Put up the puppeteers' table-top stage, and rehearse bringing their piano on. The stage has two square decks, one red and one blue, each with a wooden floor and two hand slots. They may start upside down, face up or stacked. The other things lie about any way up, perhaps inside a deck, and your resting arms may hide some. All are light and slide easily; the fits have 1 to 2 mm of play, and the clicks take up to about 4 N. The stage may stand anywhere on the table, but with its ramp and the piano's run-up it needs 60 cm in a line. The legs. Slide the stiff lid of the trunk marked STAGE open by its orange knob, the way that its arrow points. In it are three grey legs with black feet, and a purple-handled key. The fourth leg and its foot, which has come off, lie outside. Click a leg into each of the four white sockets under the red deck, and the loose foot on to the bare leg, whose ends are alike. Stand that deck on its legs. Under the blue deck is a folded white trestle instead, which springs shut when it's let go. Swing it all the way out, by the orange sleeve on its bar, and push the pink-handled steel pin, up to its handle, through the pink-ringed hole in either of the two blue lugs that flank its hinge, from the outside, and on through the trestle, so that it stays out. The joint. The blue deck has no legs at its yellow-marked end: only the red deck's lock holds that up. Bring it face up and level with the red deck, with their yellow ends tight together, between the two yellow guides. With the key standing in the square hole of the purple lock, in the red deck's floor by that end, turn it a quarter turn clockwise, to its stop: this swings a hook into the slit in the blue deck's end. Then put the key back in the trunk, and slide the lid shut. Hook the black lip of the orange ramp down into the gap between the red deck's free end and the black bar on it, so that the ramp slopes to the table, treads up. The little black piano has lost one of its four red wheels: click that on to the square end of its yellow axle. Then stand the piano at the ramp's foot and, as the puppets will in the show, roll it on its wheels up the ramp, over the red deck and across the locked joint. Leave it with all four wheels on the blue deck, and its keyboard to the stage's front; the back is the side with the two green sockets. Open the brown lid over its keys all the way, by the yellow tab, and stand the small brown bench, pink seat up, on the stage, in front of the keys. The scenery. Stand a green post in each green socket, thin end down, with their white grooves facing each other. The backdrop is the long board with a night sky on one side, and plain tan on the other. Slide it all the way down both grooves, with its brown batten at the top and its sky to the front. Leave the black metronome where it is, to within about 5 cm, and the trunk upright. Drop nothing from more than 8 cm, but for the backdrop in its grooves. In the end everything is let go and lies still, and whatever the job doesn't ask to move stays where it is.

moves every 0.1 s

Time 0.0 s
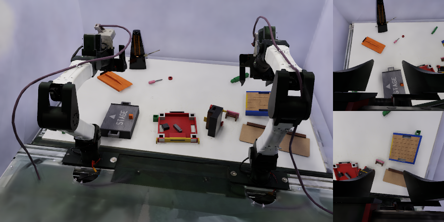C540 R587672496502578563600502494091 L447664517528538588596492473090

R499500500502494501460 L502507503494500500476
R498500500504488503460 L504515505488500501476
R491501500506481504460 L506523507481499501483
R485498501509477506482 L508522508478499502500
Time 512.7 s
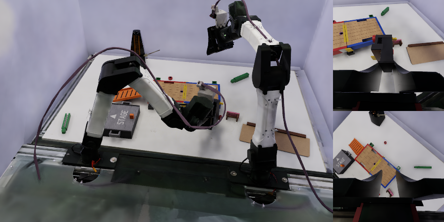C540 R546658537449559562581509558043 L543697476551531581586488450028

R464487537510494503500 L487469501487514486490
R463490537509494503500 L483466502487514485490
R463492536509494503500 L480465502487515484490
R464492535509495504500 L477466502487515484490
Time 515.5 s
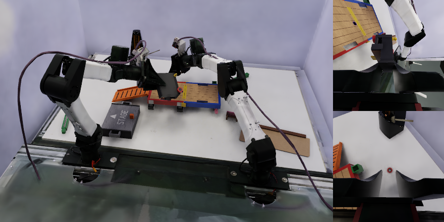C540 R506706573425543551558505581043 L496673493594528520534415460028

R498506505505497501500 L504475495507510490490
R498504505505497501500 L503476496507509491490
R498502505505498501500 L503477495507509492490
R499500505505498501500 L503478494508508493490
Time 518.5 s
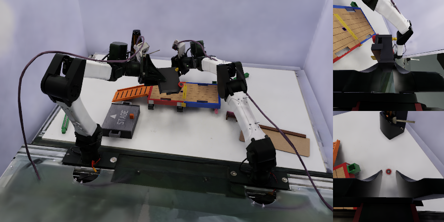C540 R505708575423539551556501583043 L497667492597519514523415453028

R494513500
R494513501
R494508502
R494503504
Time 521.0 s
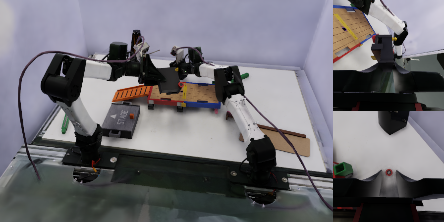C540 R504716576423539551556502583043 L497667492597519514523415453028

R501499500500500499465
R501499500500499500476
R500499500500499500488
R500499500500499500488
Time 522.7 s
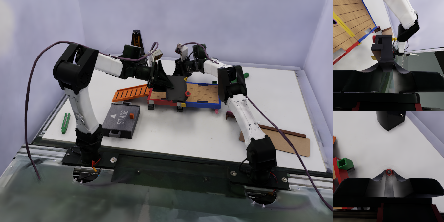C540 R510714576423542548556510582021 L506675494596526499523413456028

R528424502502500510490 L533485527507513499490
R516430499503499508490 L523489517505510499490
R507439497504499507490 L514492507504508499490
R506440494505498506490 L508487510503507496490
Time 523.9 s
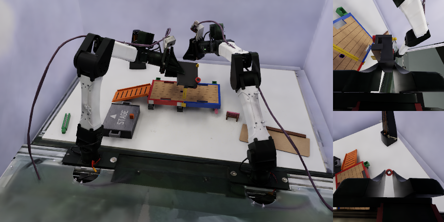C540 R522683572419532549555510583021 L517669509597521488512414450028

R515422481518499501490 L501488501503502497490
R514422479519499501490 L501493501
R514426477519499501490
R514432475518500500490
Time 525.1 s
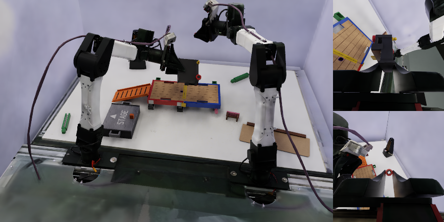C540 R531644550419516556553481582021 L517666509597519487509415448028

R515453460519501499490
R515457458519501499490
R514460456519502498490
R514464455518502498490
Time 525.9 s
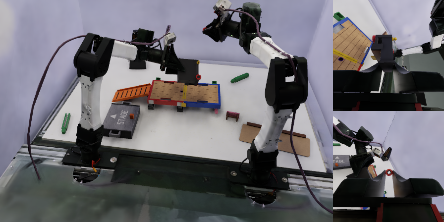C540 R537627524419504559552457574021 L517666509597519487509415448028

R512484453517503499490
R512488453516503499490
R507501457512503500490
R503511461509503501490
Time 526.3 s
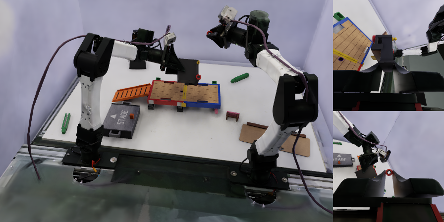C540 R539624509419497559551448568021 L517666509597519487509415448028

R500519468505502501490
R494528485498502502490
R489531500493502504490
R487535510489502504490
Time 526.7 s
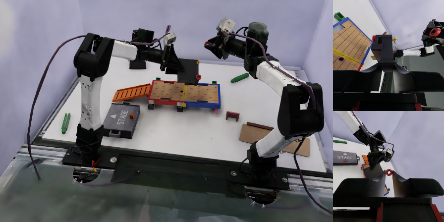C540 R537631501418497557550447569021 L517666509597519487509415448028

R487539515487502505490
R491536515487503504490
R493530512490503504490
R495522509492503504490
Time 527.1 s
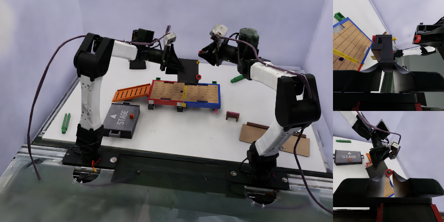C540 R532643506417504556549459576021 L517666509597519487509415448028

R497514505496503504490
R499512505498504503490
R501512505499504503490
R502512506499504502490
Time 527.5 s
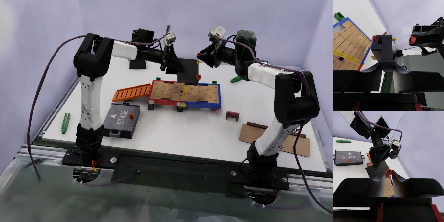C540 R531646507417504556550461577021 L517666509597519487509415448028

R502513507499504502490
R502513506499504502490
R503512506500503502490
R503512505500503502490
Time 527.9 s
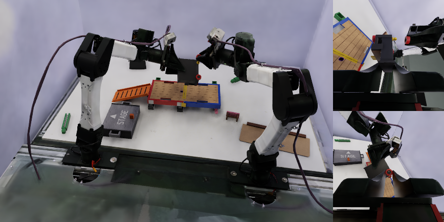C540 R531648509417505556550462577021 L517666509597519487509415448028

R503509504500503502490
R503506501500503502490
R503504500500503502490
R503503500500503502490
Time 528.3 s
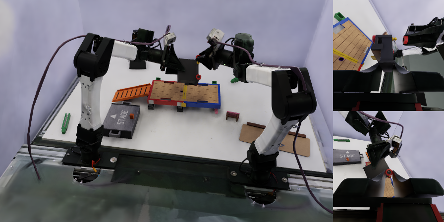C540 R531649510417505556550461577021 L517666509597519487509415448028

R503504500500503502490
R504505500500503502490
R504504500500503502490
R503500500
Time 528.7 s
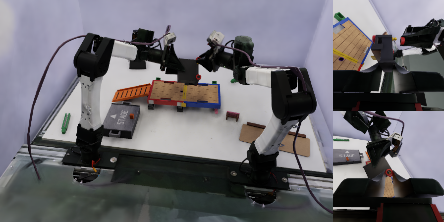C540 R531652510418505557552463577021 L517666509597519487509415448028

R501496500
R501495499
R501496499
R501498498
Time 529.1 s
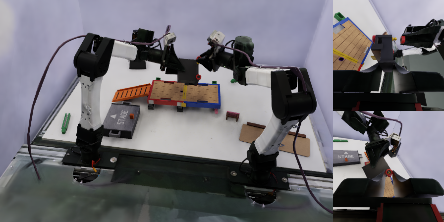C540 R531651510419503559554463576021 L517666509597519487509415448028

R500498498
R500498498
hold
hold
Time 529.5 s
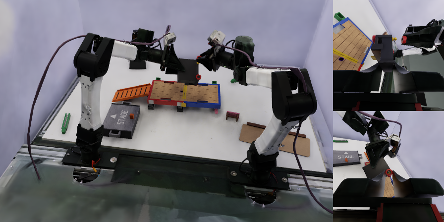C540 R532650510419503559554462576021 L517666509597519487509415448028

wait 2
R500503501499499501490
R500505503
R501507504499499503490
R501510506500499504490
R501510506499499503490
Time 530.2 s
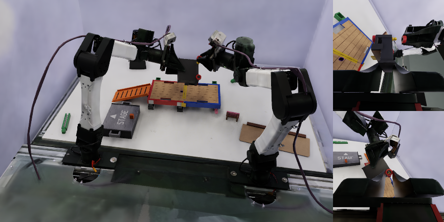C540 R532651510419500559555463575021 L517666509597519487509415448028

R500509505
R500505503
R499503502
R500505502
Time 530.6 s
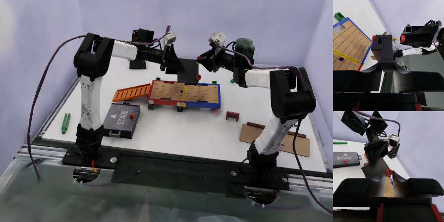C540 R532651511419499559555464575021 L517666509597519487509415448028

R500506503
R500506502
R499505502
R499502500
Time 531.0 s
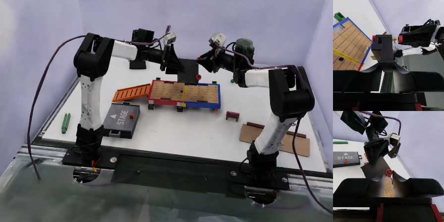C540 R532653511419500558555465576021 L517666509597519487509415448028

hold
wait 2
R500501501
R500503502501500500490
R500504503
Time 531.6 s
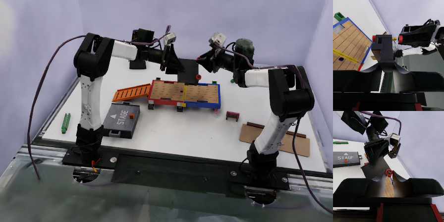C540 R532653512418500558554464576021 L517666509597519487509415448028

R500505503
R500505502
R500504502
R500504502
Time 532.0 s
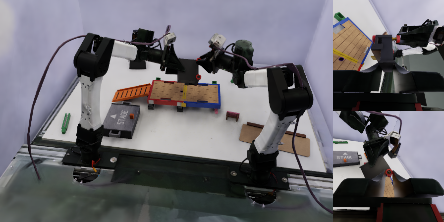C540 R532654512418500558554464576021 L517666509597519487509415448028

R500504502
R500503501
R500502501
R500502500
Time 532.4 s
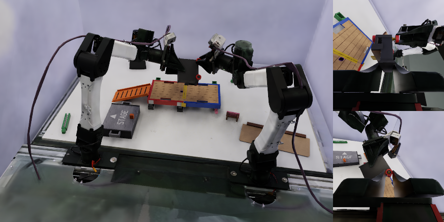C540 R532655513418499558554464576021 L517666509597519487509415448028

R500502500
R500502500
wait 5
R500503502
R499505503
R499508505
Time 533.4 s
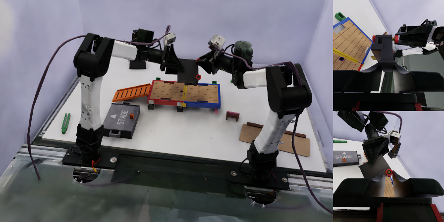C540 R531655513418499558554464576021 L517666510597519488510415448028

R499509505
R499511505 L500499498
R499512505 L500498497
R500511504 L500497497
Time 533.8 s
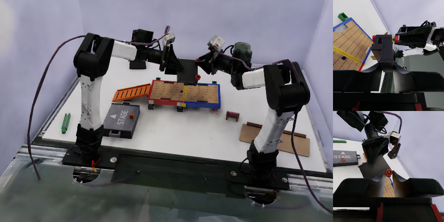C540 R531656514418497557554462576021 L516667511597520489511415448028

R500510503 L501496497
R500509501 L501496496
R500510501497501500490 L501496496
R501509501497501500490 L501496496
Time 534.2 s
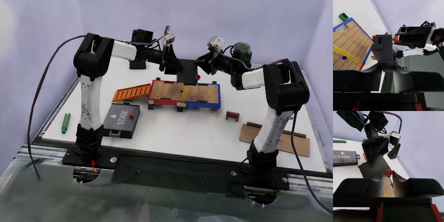C540 R531657515418497557554462575021 L516667511597520490512415449028

R501509501497501500490 L501496496
R501508501497501500490 L501496496
R500504501 L501497498
R501503501 L501496499
R501503501 L501496499
R501503501 L501496499
R501503501 L501497499
R501503501 L501497499
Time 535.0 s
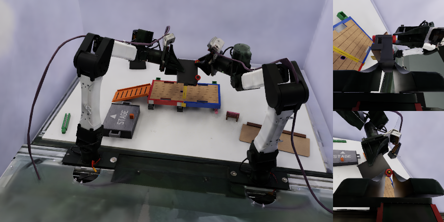C540 R531658515418498557554463576021 L516667510597520488511415449028

R500503500 L501497499
R501503501 L501497499
R501503501 L501497499
R500503500 L501497499
R500503500 L501497499
R500502500499500500514 L500497499
R500500500500500500513 L500497499
R500500500500500500512 L500497499
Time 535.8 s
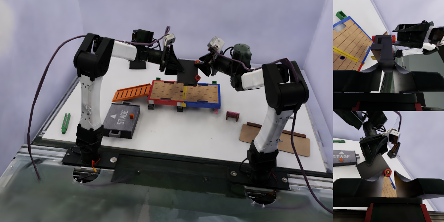C540 R531658515419498558555463575032 L516667510597519488511415449029

R498499498 L500497501
R498500498 L500497500
R498500498 L500497500
R501497493 L496490508500496501490
R504493489 L492484516499492502490
R510488483 L485484528495486504490
R515484477 L479485539491480507490
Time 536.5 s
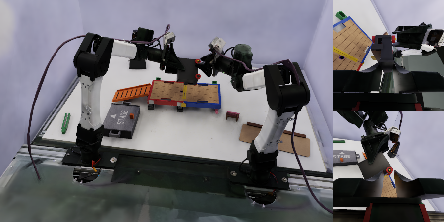C540 R533658514420499560556465575033 L516665511597520489512414451029

R512485480 L473491547487476509490
R505483485503496500500 L468501550484472512490
R498478490506495501500 L465514549480470515490
R496475492508495501500 L464523548477469517490
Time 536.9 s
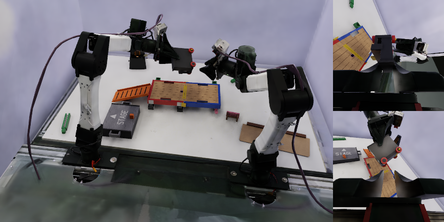C540 R536661511421504561557469576033 L511659520598522501520412458029

R496472492510495501500 L462527546476469517490
R496471493510495502500 L460531546475469517490
R497471493510495502500 L457537545474469517490
R498475496509497501500 L455541544473469517490
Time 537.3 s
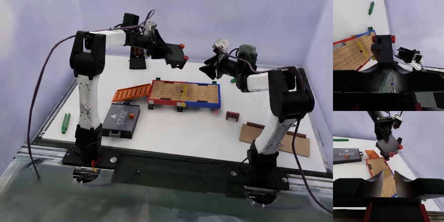C540 R536658509419502559555467577033 L502658531593532518535409478029

R499481499508498501500 L452545542472469518490
R499486502505499501500 L450548539471469518490
R500491503504500500500 L448549535471469518490
R500494503 L446549532471469517490
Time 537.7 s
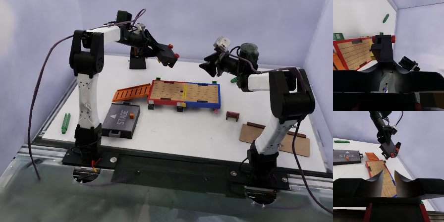C540 R535654509418498557554464576033 L492662539585543529545411502029

R501497503 L444549529471470517490
R501500502 L442549526471470517490
R501502502 L440549522471471517490
R501503502 L439549518471471517490
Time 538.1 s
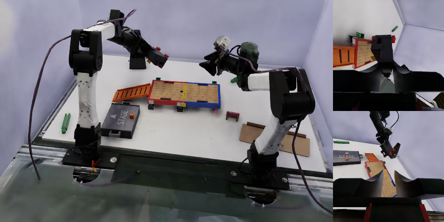C540 R535654509418497557554463576033 L481666546575555537548417527029

R501503501 L438549513471471517490
R500503501 L437549510470471517490
R500503501 L435550505469472517490
R500503501 L434549502469472517490
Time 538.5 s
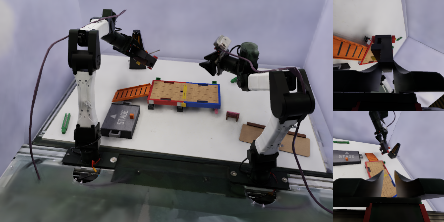C540 R535653509418497557554463576033 L469670550562567540547427550029

R500503501 L433550497469473517490
R500503501 L432549492468473517490
R500503501 L433548487468473516490
R500502501 L432547484467474516490
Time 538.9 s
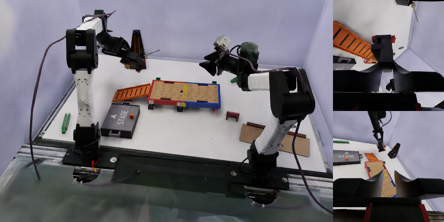C540 R535653509418497557554463576033 L457674551551577539541439568028

R500502501 L432547478466474516490
R500502501 L433546475466475516490
R500502501 L434546469465476516490
L447541470470481514490
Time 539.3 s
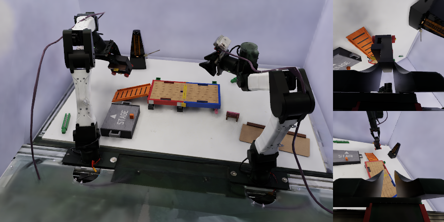C540 R535654509418498557554463576033 L442680550537588531528458586028

L448540468469482514490
L449541465468482514490
L447542463467482514490
L451541463469484513490
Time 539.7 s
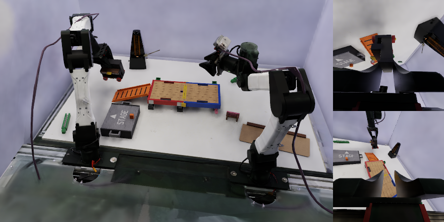C540 R535654509418498557554463576033 L434684547529593522519472594028

L459542463471488511490
L468540466474491509490
L473536469477493508490
L475536471480494508490
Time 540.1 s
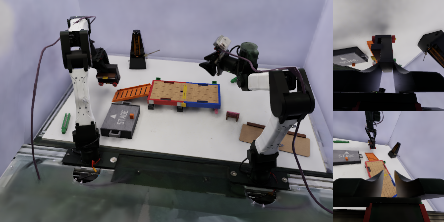C540 R535654509418498557554463576033 L430689545526595515515481597028

L476536472481495508490
L477537472482495508490
L478536472482495508490
L478536473482495508490
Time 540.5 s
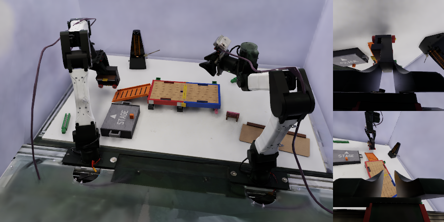C540 R535654509418498557554463576033 L430691544526596514514482597028

L478535474483496507490
L478537474483496507490
L478539473483496507490
L478537473483496507490
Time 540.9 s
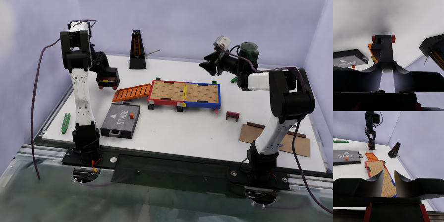C540 R535654509418498557554463576033 L429693544526596514514482597028

L478533474483496507490
L478530474483496507490
L478529473483496507490
L478530473483496507490
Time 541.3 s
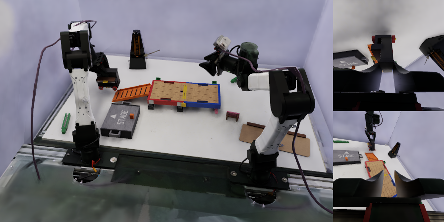C540 R535654509418498557554463576033 L429694545525596514514482597028

L479530473483496507490
L480528474484496507490
L486519477486498506490
L492508483491499505490
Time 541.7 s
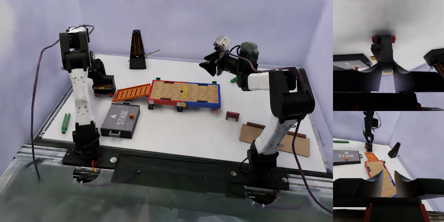C540 R535654509418498557554463576033 L425701541522597505511492599028

L497500489495500503490
L499498494498500502490
L500497498
L501497500
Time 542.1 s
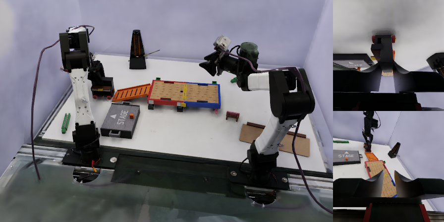C540 R535654509418498557554463576033 L424702538520598500511498599028

L502497501
L502497502
L501497502
L500497502
L500497501
L500497501
L500497501
L500497501
L500498502
L500499502502500501490
L499500502502500502490
L499501502502500503490
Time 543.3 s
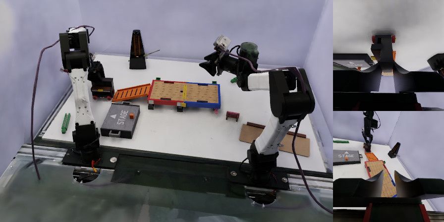C540 R535654509418498557554463576033 L424703537520598499511499599028

L498499503503500502490
L499497504503500502490
L500496504503500501490
L500496504503500501490
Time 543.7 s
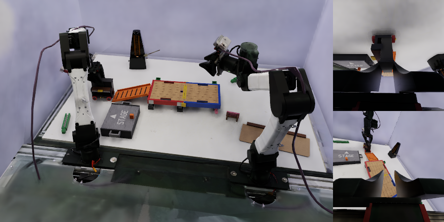C540 R535654509418498557554463576033 L424703537519598499511499599028

L500497504
L500497503
L500498502
hold
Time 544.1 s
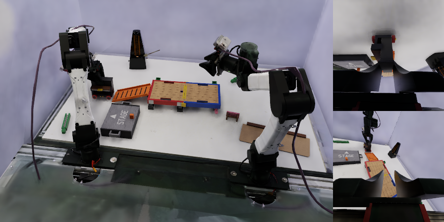C540 R535654509418498557554463576033 L423702538518598502511496599028

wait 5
L500502500
L500503500
L500503501
L500504501
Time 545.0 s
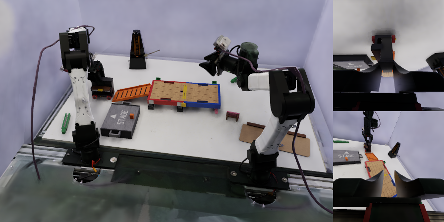C540 R535654509418498557554463576033 L424702538518598502511496599028

L500503501
L500503501
L500502500
L500502500
L500502500
L500502500
L500502500
L500502500
L500502500
L500502500
L500502500
L500502500
L500502500
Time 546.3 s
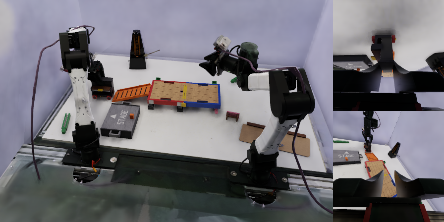C540 R535654509418498557554463576033 L424703538518598502511496599028

L500501500500500500517
L500500500500500500517
L500500500500500500515
hold
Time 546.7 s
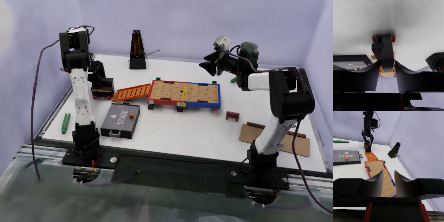C540 R535654509418498557554463576033 L424703538518598502511496599044

hold
hold
R500500499496504501500 L498491500
R501500499493508502500 L497481499
R507500499489513502500 L495467499
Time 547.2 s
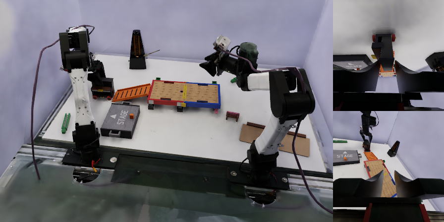C540 R536655510420500560557466575033 L423701539518598503511495599044

R512498498488516503500 L493455499
R514497498489514502500 L493458496
R521499498488514502500 L496459490502501500500
R526503498487514502500 L498460485503501499500
